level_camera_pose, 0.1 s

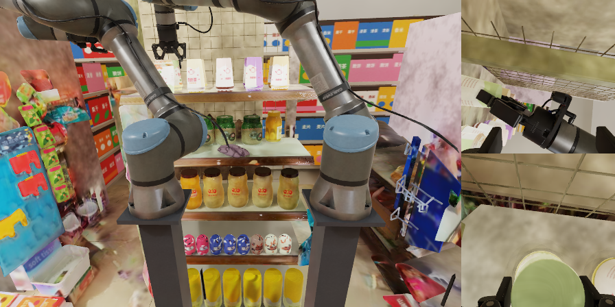R -259 12 1124, -4 94 34, 99 0 12, 66. L -464 -123 1091, 93 5 35, -2 -98 18, 88. Camera 112, -1 36 93, 100 3 0
R435503531496594534599500512066 L384469523593505535498402518088

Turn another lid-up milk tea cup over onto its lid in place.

R435503531496594534599500512088 L383470523593505536498402518088
